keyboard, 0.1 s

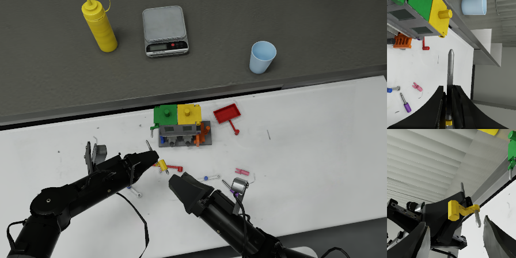R -28 539 104, -75 4 66, 24 94 22, 48. L -96 553 158, 72 42 56, 43 -90 12, 4. Camera 794, 0 92 38, 100 0 0

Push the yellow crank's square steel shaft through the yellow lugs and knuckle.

R> a5 r1 w5 x22 L> x4
